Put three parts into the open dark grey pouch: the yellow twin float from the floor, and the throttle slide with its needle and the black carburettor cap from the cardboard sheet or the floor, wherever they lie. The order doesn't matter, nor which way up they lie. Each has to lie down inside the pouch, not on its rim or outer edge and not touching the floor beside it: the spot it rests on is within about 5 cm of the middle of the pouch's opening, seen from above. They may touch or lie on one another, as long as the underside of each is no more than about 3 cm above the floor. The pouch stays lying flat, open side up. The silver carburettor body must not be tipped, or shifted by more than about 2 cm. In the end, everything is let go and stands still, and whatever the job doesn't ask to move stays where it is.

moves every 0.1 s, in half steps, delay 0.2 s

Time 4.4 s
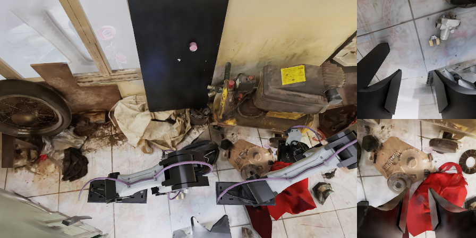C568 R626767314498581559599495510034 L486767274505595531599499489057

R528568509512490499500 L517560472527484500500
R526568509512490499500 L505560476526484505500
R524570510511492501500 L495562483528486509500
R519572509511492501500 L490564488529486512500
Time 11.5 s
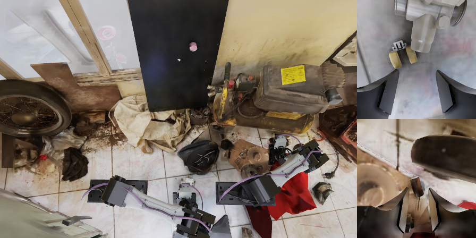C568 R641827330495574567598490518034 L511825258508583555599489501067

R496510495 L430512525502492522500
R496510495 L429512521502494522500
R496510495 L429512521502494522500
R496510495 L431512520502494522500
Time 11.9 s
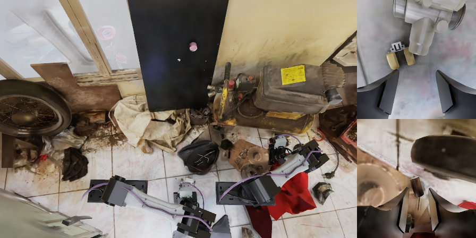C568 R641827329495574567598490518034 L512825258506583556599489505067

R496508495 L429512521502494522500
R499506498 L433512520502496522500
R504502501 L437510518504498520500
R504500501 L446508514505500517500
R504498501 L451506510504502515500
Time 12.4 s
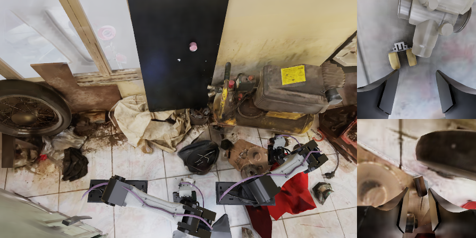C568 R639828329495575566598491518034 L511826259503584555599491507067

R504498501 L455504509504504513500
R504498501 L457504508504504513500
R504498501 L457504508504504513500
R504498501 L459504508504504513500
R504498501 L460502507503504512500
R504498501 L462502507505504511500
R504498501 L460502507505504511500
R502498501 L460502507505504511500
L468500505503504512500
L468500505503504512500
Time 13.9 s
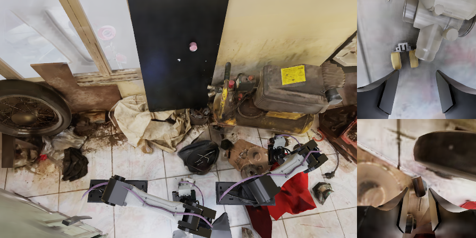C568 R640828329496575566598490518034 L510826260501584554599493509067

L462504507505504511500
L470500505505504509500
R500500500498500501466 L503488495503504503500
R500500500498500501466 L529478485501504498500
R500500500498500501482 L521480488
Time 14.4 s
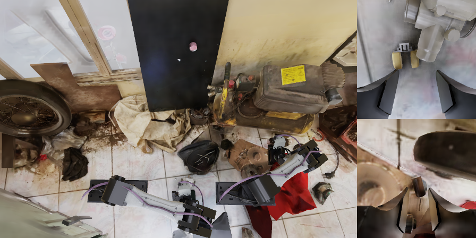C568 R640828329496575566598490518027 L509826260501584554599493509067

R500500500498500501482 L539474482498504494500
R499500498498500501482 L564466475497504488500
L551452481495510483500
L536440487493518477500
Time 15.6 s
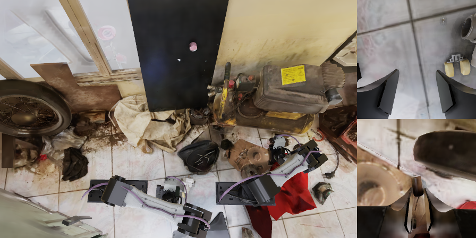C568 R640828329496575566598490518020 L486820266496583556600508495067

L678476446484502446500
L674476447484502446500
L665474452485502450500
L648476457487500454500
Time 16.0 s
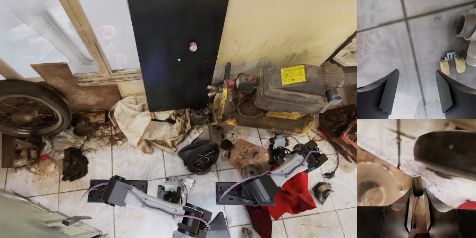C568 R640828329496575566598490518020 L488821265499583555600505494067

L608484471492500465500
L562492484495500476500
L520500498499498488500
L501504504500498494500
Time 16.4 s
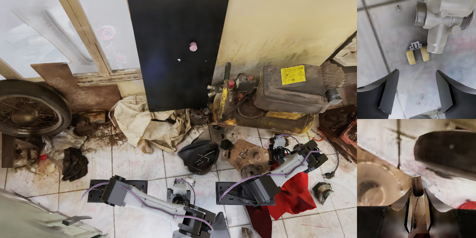C568 R640828329496575566598490518020 L504819260512585551599490493067

L495506506
L490508507501498496500
L486510508
L486510508
L486510508
L484510509
L484510509
L483510507
L485506506
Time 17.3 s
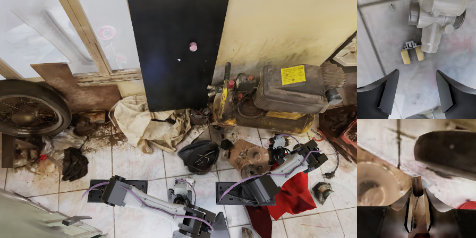C568 R640828329496575565598490518020 L505819260515585551599487493067

L491502505
hold
hold
hold
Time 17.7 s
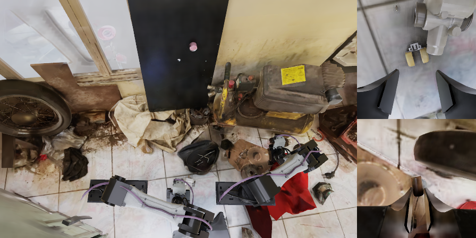C568 R640828329496575565598490518020 L503820261515585551599487493067

hold
hold
R523480514503500497490 L497506503499500502495
R545464526506500492490 L497512505499500504495
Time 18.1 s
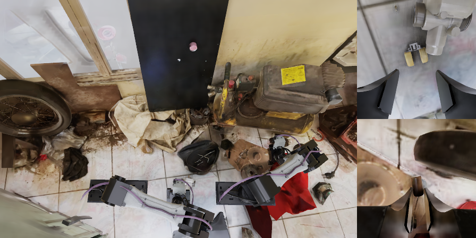C568 R640828329496576565598490518020 L503820261515584551599486493067

R548460528505500490490 L497514505
R543434519508498491490 L504518505
R530416502508498493490 L507518502499498502500
R520422498509498495490 L513516500
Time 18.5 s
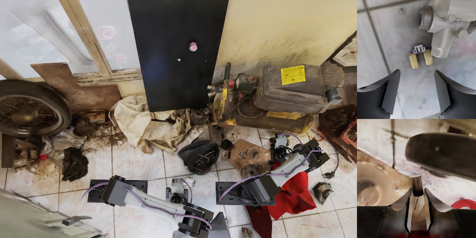C568 R643826329498577564598489517019 L501821262513584552599488494063

R520420496510498493490 L511514501
R517416493512500490490 L505514503
R509410487512500490490 L503514503
R498418499511504488490 L499514504500500506500
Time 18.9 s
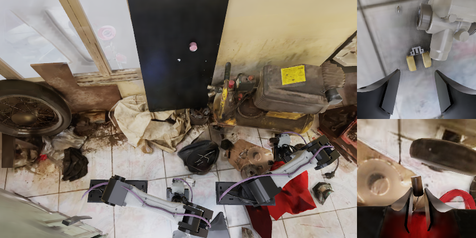C568 R639815325495579562598494517019 L503824262515584551599486495063

R488426508513508486490 L501514504500500506500
R498450515513508486490 L501510502500500506500
R487470520512512490490 L501508502500502506500
R478482531510512491490 L500504500500502506500
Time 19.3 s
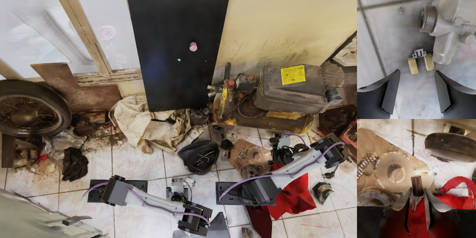C568 R632805320496580560599495514019 L502825263514584552599486496063

R458486529508514493490 L498504501500502508500
R447492524508516498490 L498504501500502508500
R452496522507518496490 L496504501500502508500
R451502518507520496490 L496502501500502506500
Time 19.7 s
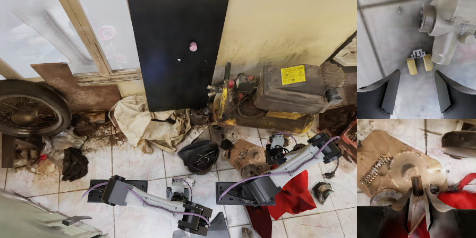C568 R623805320497581558599496510019 L502825263514584552599486496063

R441508513506522498490 L494502502
R426514505505522503490 L496502499
R416516499503524503490
R413510500503526503490
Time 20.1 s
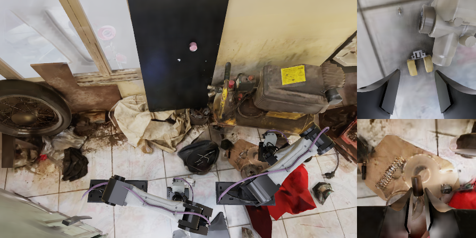C568 R614804321501583556600496504019 L502826263512584552599489496063

R416504506504528501490
R422502510506530500490
R426500511508532500490
R428500509508532500490
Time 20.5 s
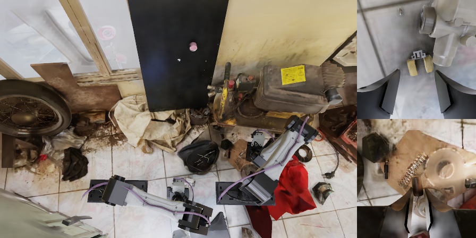C568 R598806320503586551600499497019 L502826263511584552599489495063

R424500505507534502490
R423498502507534502490
R424498497507536502490
R424500491507538502490
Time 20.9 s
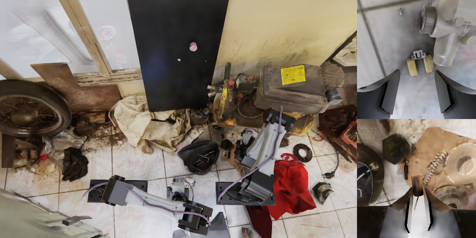C568 R584806321507587549599498489019 L502826263511585552599490495063

R425502484507540502490
R425502480507540504490
R426502476507540504490
R431502470506540505490
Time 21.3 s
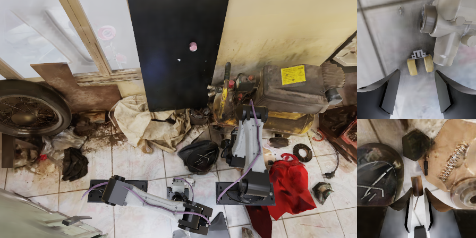C568 R568806320512588546598497479019 L502826263511585552599490495063

R433506463501542504490
R434506461499542502490
R434504465499542502490
R436500481501542502490
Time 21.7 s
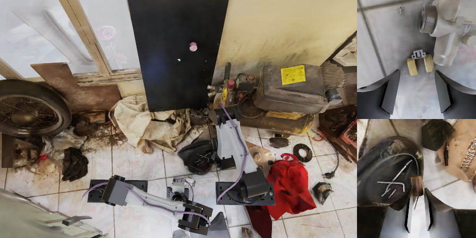C568 R555806315517588545595498469019 L502826263511585552599490495063

R456500498505536503490
R463506502505534503490
R471512494502530501490
R474514491502526499490
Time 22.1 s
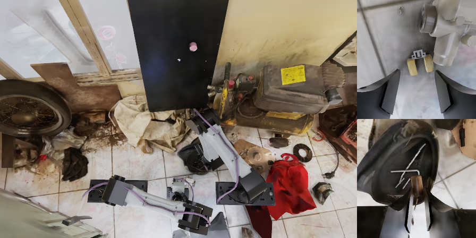C568 R544806313520588543591499458019 L502826263511585552599490495063

R471510494502520499490
R482506501502516499490
R492508507504514499490
R496512507504512499490
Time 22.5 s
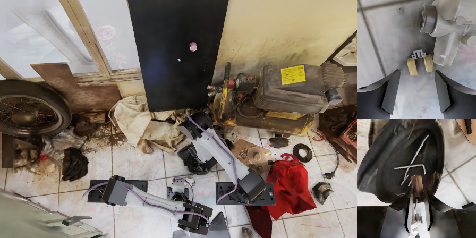C568 R540808310524588540588498452019 L502826263511585552599490495063

R496518507504508499490
R499522502502506499490
R503524495501506498490
R511528486499506496490
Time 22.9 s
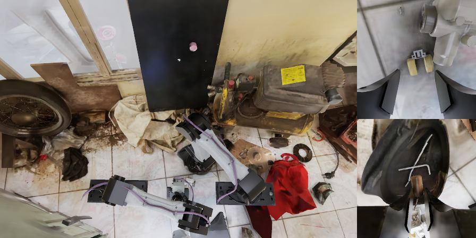C568 R538809313524588541586500449019 L502826263511585552599490495063

R517526480496504495490
R524524476496504493490
R528520473496504493490
R524518476496504495490
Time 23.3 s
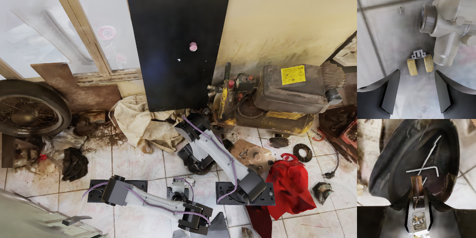C568 R535810315523588542586502448019 L502826263511585552599490495063

R523518479496504495490
R523518479496504495490
R520516482496502495490
R513508488
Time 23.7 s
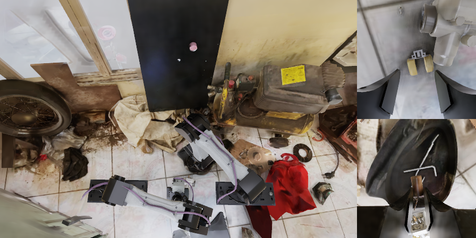C568 R536811313524588541585501448019 L502826263511585552599490495063

R504502499
hold
hold
hold
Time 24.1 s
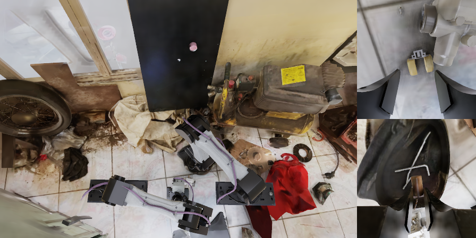C568 R539813311526588540585498447019 L502826263511585552599490495063

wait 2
R496518501 L501500504502500499493
R494532502 L502500506504500499493
R498532499 L502500506504500499495
R505532490 L500500508
R505528488 L499498511506500500500
R502528493 L501498512506500500500
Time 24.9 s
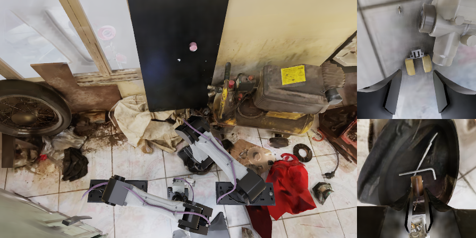C568 R537817313526588541585500447019 L502826263511585552599489495056

R504524491 L501498512508500500500
R504516491 L500498513508500500500
R504516491 L496498514509500502500
R504516493 L494496514509500502500
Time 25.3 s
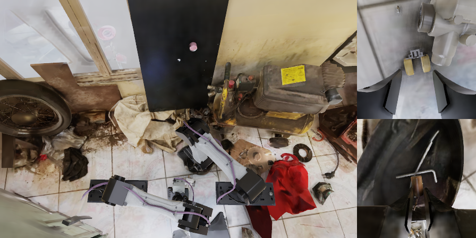C568 R537821313526588541585500447019 L503826263512585552599489495056

R502520493 L496496514509500502500
R504518493 L495496512507500502500
R505512490 L495498510
R504506491 L492498507
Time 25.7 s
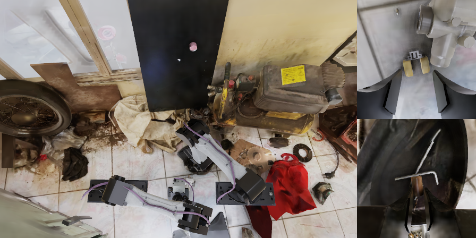C568 R537823313526588541585500447019 L503826263513584553599488495056

R504504493 L493498504
R502502493 L494500502
R502502493
R502502493
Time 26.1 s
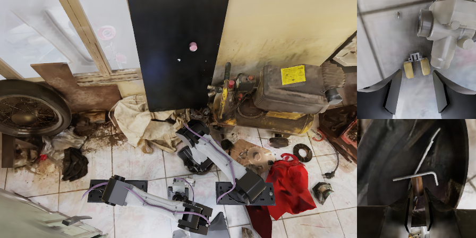C568 R537824313526588540585499447019 L503826264512583555599489495056

R504502493
R503502495
R503502497
hold
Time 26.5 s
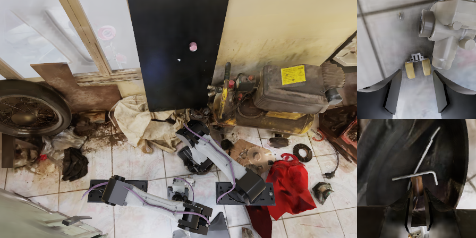C568 R537824312526588540585499447019 L502826264511583555599490495056

hold
hold
hold
R498500501502500499515 L500500500500500500460
R498500501502500499515 L500500500500500500460
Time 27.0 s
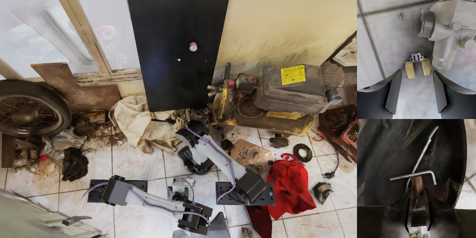C568 R538824312526588540585498447019 L502826264511583555599490495056

R498500501500500500514 L500500500500500500460
L500500500500500500460
L500500500500500500460
hold
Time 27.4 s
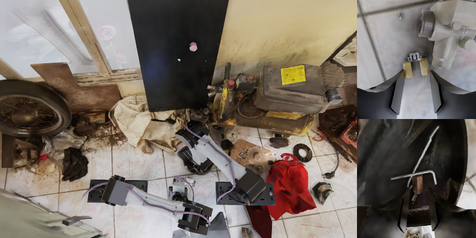C568 R538824312526588540585499447033 L502826264511583555599490495045

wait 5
R481488522506500505500
R462478542509500508500
R464448540509500508500 L525490493498500494490
R467418537509500508500 L552480485497500488490
R469420536509500508500 L554480484497500488490
R485414536504490507500 L549448475497500488490
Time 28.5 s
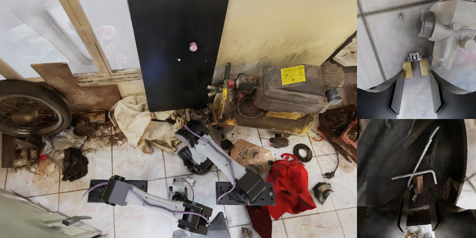C568 R537822312527588540585498447033 L502826264511583555599490495045

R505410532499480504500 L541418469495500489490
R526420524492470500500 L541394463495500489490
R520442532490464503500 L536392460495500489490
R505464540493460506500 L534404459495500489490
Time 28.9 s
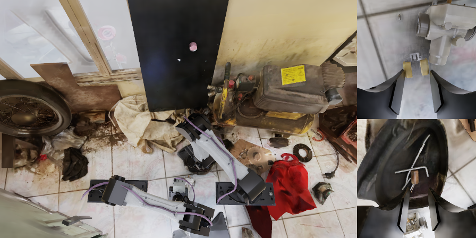C568 R541810311529588537586494449033 L503820264511583555599490495045

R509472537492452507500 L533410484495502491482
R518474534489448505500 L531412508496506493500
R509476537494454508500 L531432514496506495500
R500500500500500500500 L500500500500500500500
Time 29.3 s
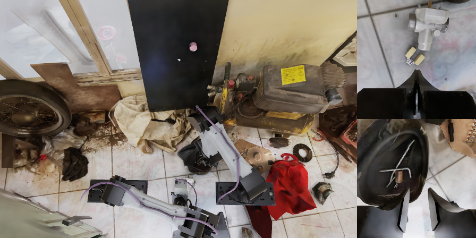C568 R550806311527591532592486462033 L505806261514583554599488494000

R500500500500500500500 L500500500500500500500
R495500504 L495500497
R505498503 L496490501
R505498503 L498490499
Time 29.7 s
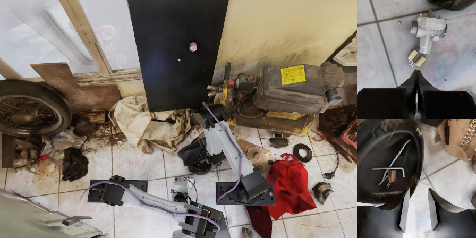C568 R552806310525592530594485468033 L504803263512583555599489495000

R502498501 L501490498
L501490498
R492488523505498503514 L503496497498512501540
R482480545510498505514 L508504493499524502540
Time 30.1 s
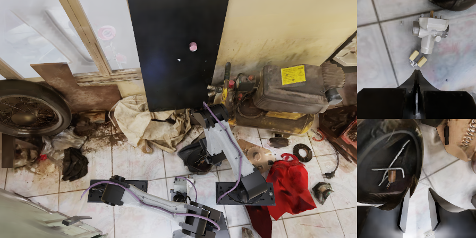C568 R552806310525592529593485468033 L504803263511583555599490495000

R496480545506488505509 L518512491499538502540
R510480543499476502500 L524520489497546503525
R528480540492462502500 L518530489499552504520
R533482536488452503500 L512534490499554504508
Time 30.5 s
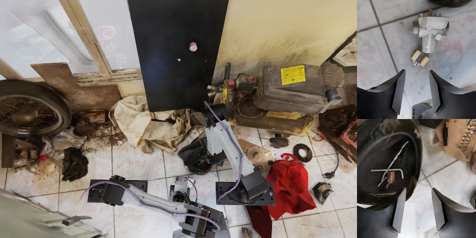C568 R555805311526592528594483469046 L504803263516583554598493482055

R535482534487444506500 L518540489501556504500
R533482534488438508500 L528540483500556500500
R534480538490434509500 L536546479499556498500
R537480541492432509500 L538548479501556498500
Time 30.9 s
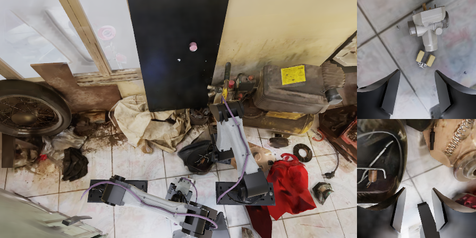C568 R563805310524595522597479485046 L501807264522583552592500461063

R541480542492432509500 L539546476501552496500
R545480541492432507500 L536540475499548496500
R554482543492432507500 L531526476496534495500
R560484541489430505500 L531514476494522493500
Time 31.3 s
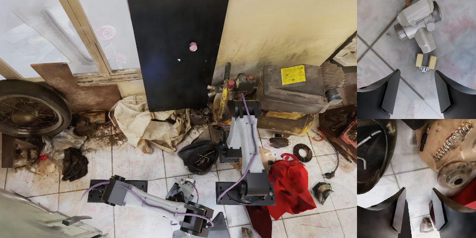C568 R573804310518597517598480510046 L502815265531582549580505441063

R566486541489434505500 L529506477493514492500
R571486542488436503500 L529504477493510492500
R572486541490440503500 L525504478491508492500
R574486541490444501500 L525506478491508490500
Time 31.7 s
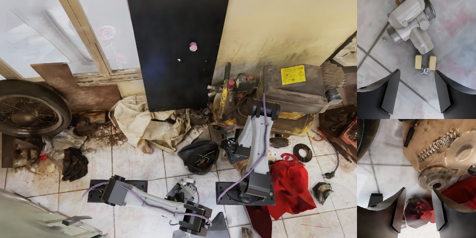C568 R585804311514598512592483536046 L503816265534582547575507434063

R576486538489450499500 L520504482493506492500
R578484538491454496500 L513504488494504493500
R581486535489458497500 L506502492
R584486530488460495500
